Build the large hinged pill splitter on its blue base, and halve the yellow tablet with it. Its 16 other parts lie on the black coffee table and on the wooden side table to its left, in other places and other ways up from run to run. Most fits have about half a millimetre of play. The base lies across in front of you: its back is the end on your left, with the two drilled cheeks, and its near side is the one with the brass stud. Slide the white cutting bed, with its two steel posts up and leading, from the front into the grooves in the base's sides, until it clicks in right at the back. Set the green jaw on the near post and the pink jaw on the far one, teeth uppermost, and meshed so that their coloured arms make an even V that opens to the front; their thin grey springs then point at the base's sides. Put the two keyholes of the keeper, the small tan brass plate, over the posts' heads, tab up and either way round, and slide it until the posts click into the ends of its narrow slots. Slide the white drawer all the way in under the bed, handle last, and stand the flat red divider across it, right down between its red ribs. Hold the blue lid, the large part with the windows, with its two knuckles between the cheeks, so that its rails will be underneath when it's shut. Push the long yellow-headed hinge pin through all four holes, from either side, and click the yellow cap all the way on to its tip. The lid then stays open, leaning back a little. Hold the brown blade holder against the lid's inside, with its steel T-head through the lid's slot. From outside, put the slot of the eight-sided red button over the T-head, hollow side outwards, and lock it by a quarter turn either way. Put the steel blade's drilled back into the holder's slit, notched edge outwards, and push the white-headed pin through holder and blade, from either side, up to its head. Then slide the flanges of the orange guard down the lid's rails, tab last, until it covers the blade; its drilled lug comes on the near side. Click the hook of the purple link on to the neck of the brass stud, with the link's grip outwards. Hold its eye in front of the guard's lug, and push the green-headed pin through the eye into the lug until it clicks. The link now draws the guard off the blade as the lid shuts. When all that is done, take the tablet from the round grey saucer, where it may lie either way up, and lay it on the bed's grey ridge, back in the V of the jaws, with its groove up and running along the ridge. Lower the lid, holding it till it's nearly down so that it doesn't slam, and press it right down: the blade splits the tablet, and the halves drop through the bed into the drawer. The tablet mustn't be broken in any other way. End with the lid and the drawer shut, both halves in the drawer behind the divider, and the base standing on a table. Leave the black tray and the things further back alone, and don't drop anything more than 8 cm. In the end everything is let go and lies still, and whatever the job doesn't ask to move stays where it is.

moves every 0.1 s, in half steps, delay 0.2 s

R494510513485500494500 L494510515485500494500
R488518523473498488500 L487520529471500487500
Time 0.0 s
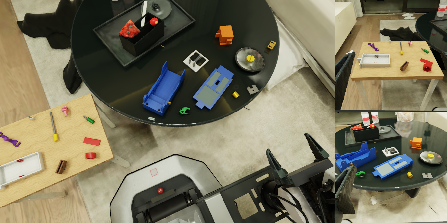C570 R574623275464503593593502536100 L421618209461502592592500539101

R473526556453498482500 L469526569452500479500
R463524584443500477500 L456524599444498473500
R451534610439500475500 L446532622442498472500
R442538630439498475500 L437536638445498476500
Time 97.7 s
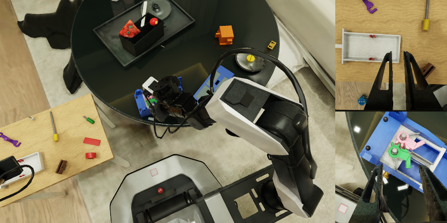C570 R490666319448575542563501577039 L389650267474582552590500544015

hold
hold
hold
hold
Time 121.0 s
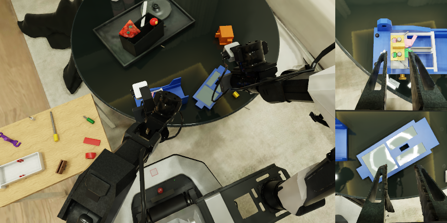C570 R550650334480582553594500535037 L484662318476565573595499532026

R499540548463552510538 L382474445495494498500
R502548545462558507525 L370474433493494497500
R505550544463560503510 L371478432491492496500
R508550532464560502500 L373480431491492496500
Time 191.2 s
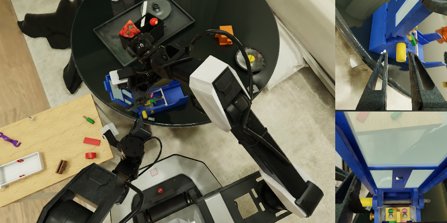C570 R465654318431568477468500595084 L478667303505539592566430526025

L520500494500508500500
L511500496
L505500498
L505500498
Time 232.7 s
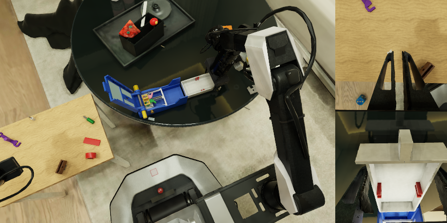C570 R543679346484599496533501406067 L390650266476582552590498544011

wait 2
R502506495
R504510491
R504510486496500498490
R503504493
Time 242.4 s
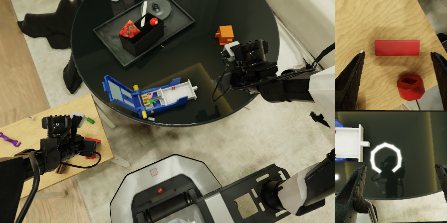C570 R549649334479582554593500537077 L432680286508593535598499481078

L496516500
L498516499
L501518498
L502514496
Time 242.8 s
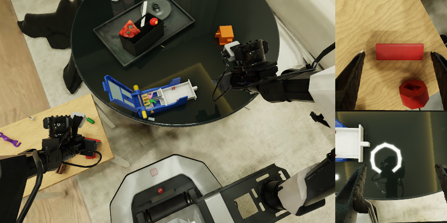C570 R549649334479581554593500537077 L432683287508593536598499481078

L502514496
L502516496
L502516496
L501512494
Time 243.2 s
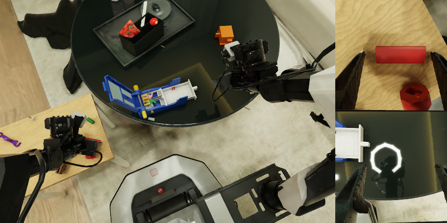C570 R549649334479581554593500537077 L432684288508593536598499482078

L501508494
L501508494
L501508494
L501508494
L501508494
L502508495
L500500500500500500500
hold
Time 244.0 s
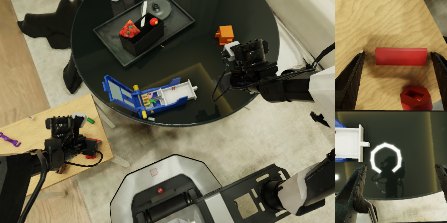C570 R549649334479581554593500537077 L432685288507593537598499482078

hold
hold
L500500500500500500470
L500500500500500500470
L503500499498500499482
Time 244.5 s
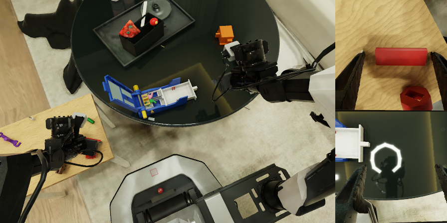C570 R549649334479581554593500537077 L432685288507593537598500483072

L503500499498500499488
L503500499500500500488
L501500498500500500488
hold
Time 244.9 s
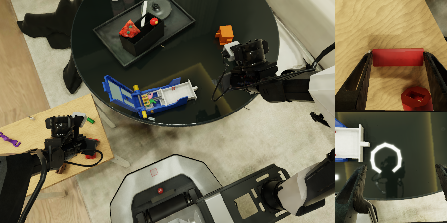C570 R549649334479581554593500537077 L431685288507593537598500483060

hold
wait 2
R469498497495494507460 L501488498
R439494495492488514460 L500476500
R400482484487482520460 L515446505509510495490
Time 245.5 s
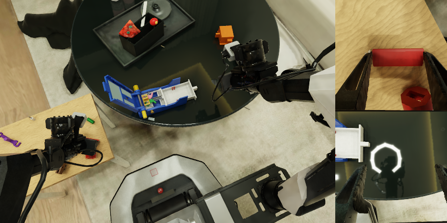C570 R549649335478581554593500537070 L432685288507593537598500483060

R381478473481478522478 L530420516517520490490
R371470465479476523491 L550390526532530486490
R374468457477476523500 L562376532542536484490
R379466446475476522500 L567370521547542484490
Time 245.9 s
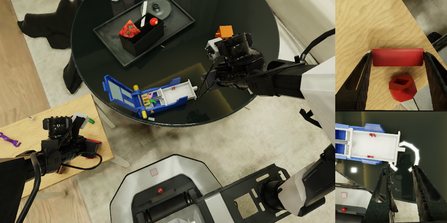C570 R530644331461582543587518546023 L437678286517591538596494473060

R384466442474478519500 L569370513547542484490
R390464432473478516500 L565368501549542484490
R394462424473476516500 L564368493550542485490
R403458413471476516500 L561368481551542488490
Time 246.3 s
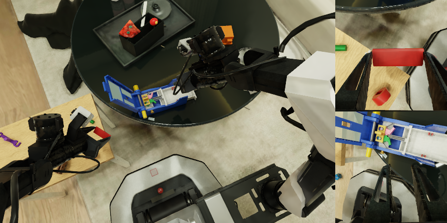C570 R505636319442579518574541554022 L454653288546571553579493439060

R409458409470476513500 L560370474551542490490
R417456402469476510500 L545392472541532492490
R423456398470478509500 L529414478535524496490
R431458393471478507500 L513450490521512498490
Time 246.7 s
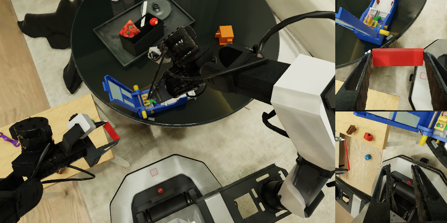C570 R489628304434575495562558554022 L465633283566552554560506420060

R439458392470476504500 L502474501511502500490
R454484425479484502500 L496484505506498501490
R467510461491494500500 L496486505506498501490
R485518485 L495486507506498501490
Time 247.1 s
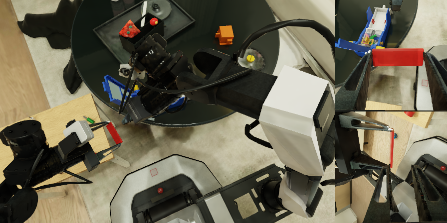C570 R476619284433568472551571549022 L468627281572546553553513416060

R496514494 L495484507506498501490
R499506497 L498486505
R501504498 L499490502
R501504498 L499496502
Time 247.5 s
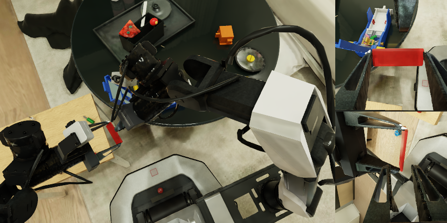C570 R473620281433568469551572548022 L468626281572545553553514417060

R499504497
R499504497
R501504498
hold
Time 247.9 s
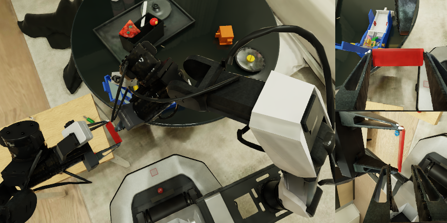C570 R473620281433568469551572548022 L468625281572544554553515417060

hold
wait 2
R492510494
R485518489497500501500
R484522486
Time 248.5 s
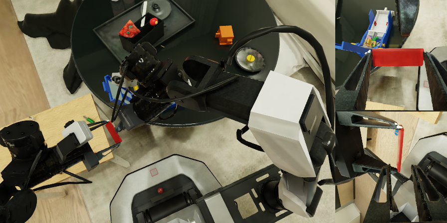C570 R473621281433568469551572547022 L468625281572544554554515417060

R490516493
R491510496499498502500
R491510496
R492512494
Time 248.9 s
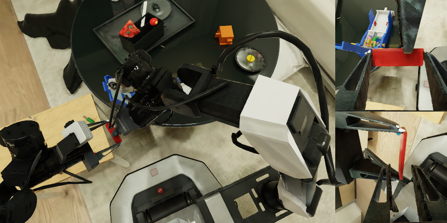C570 R471624279433567467550573546022 L468625281572544554554515417060

R492514494498500499500
R491514496
R493512497497502501500
R497508497
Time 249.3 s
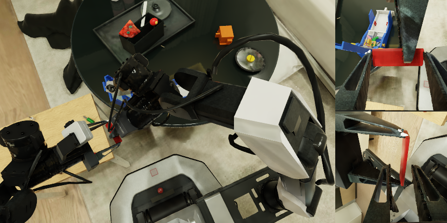C570 R469625278433566467549574546022 L468625281572544554554515417060

hold
hold
hold
R500498500502500501478
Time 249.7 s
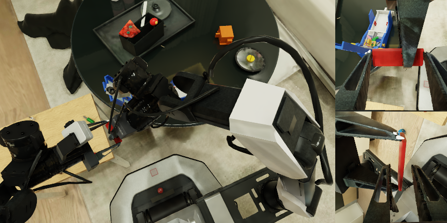C570 R468627278432565466550574545022 L468625281572544554554515417060

R500498500502500501478
R500500500500500500491
hold
hold
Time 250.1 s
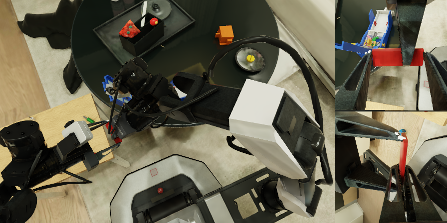C570 R468627278432565466549575545003 L468625281572544554554515417060

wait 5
L500500500500500500514
L500500500500500500508
hold
hold
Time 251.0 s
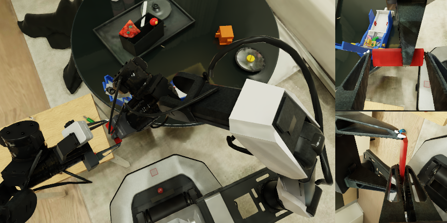C570 R468627278432565466549575545004 L468625281572544554554515417066

hold
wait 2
L487494490
L477488483
L472484483
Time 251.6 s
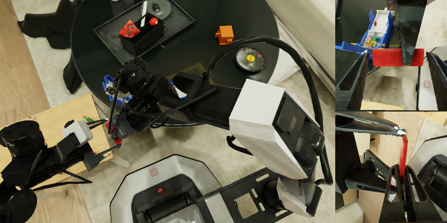C570 R468627278432565466549575545004 L468625281572544554554515417068

L481490489
L485494489
L488494488
L488492488
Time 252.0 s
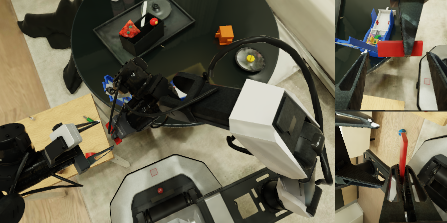C570 R468627278432565466549575545004 L464623279571544554554515417068

L488492488
L488494488
L487494490
L491496491
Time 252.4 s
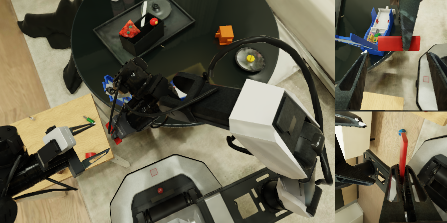C570 R468627278432565466549575545004 L462621277571544554554515417068

L495498496
L499498497
hold
hold
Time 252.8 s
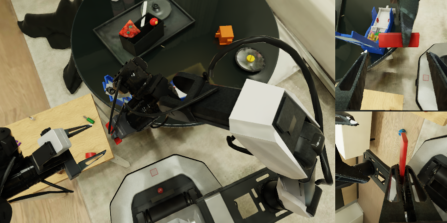C570 R468627278432565466549575545004 L460621276571544554554515417068

hold
R519476511505504498497 L507508510487490494500
R538452523511508496497 L514516522475482491500
R569434542516516488497 L527530534464470486500
R595428557522524481497 L532540542454458480500
R605452569523526473497 L536544542451454476500
R602476576523526469497 L538542543454452475500
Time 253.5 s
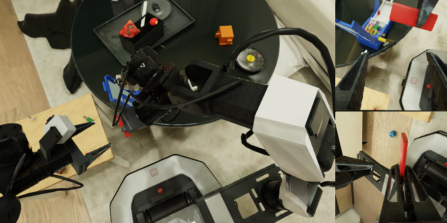C570 R478621283437574476559566546004 L463624280565550558570493429068

R586518586518524464497 L541540540459452473500
R572554593513522460497 L542540538464450473500
R554584594510518463497 L544540535466448472500
R541600590507516464497 L545538531467448470500
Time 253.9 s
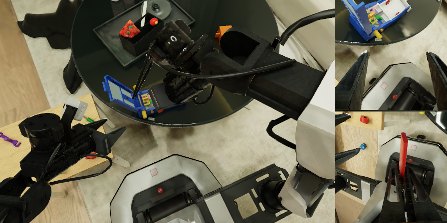C570 R497619298453588499580543543004 L469631289552558563585459467068

R531610584506512468497 L549536528473446468500
R523616580504510471497 L550536526475444467500
R523622571501508472497 L552534521478446466500
R522624564501506474497 L550534520482446466500
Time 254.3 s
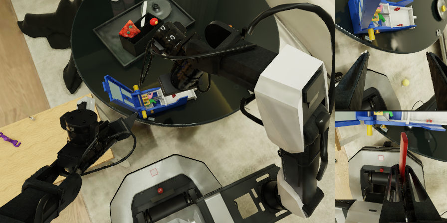C570 R505637315476597509591519537004 L476638295538562569576436515068

R519616552499504478497 L552530516488446462500
R516606542499504482497 L553530513489446460500
R514592528499502487497 L554530506492446459500
R513584515498502490497 L557528505494446458500
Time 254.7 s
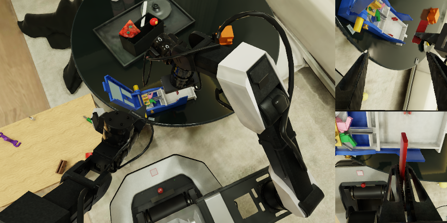C570 R509659327492599511594504533004 L484643299525561575540423550068

R509566504496500494497 L548524501497460468500
R506548501 L538518499500472476500
R504526500 L521510498501486487500
R503510499 L509506500
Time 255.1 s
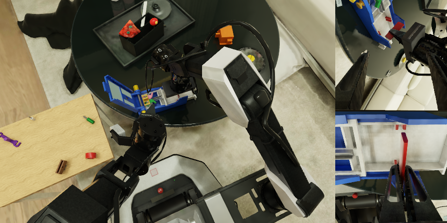C570 R511673330498600510595499533004 L493647300514559580498419559068

L502504501
L500504500
L500504500
L502504501
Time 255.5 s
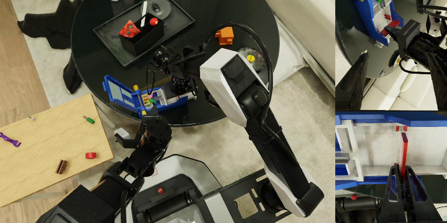C570 R511675330498600509594499533004 L495647300513558581493419559068

L500504500
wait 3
R498500504501500503497
R495498507500500504497
R497500503
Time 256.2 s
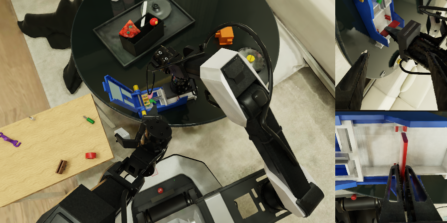C570 R511675330497599510594499533004 L495648300513558581493419559068

hold
hold
hold
R499504497
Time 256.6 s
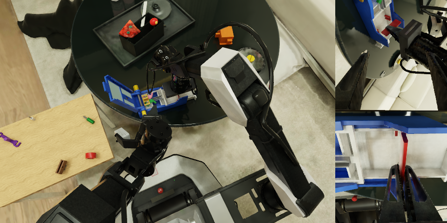C570 R511675331496599510595500533004 L495648300513558581493419559068

R502510496497502501497
R502510496
R503512499
R503514499
R501512498
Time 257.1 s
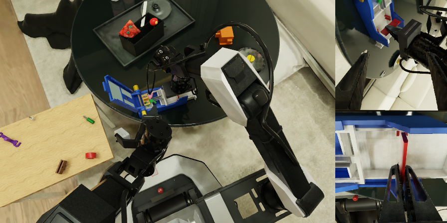C570 R510676331496599510595501533004 L495648300513558581493419559068

R501510498
R502508496496500498497
R502508496495500498497
R502508496493500497497
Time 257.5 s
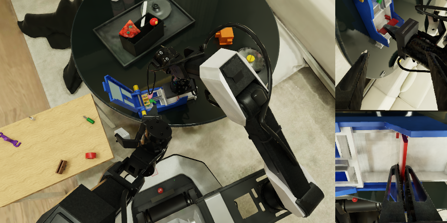C570 R511677331496599509595501532004 L495648300513558581493419559068

R502508496493500497497
R501510498495500498497
R500508500495500498497
R500508500495500498497
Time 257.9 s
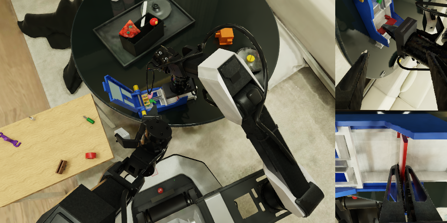C570 R511678330498600505595501532004 L495648300513558581493419559068

R500508500494500499497
R500508500
R500504500
hold
